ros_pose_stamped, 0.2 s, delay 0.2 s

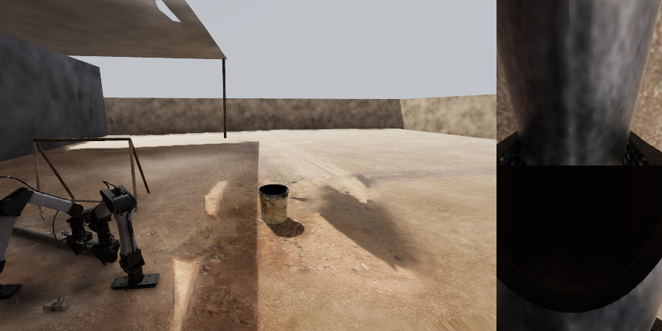R 174 -113 20, -1 -6 -100, 88 -47 1, 60. L 269 67 27, -1 0 -100, 88 -47 -1, 53. Camera -1023 -695 785, 97 -12 -23, -12 -99 0
right_pose: {position: {x: 0.1738, y: -0.1134, z: 0.0202}, orientation: {x: 0.856, y: 0.516, z: -0.020, w: 0.020}}
right_gripper: {position: 0.0595}
left_pose: {position: {x: 0.2693, y: 0.0670, z: 0.0269}, orientation: {x: -0.857, y: -0.515, z: 0.005, w: 0.001}}
left_gripper: {position: 0.0534}

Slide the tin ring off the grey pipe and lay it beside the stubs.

right_pose: {position: {x: 0.1769, y: -0.1135, z: 0.0644}, orientation: {x: 0.858, y: 0.513, z: -0.014, w: 0.028}}
right_gripper: {position: 0.0541}
left_pose: {position: {x: 0.2751, y: 0.0590, z: 0.0739}, orientation: {x: -0.858, y: -0.512, z: 0.011, w: -0.038}}
left_gripper: {position: 0.0128}
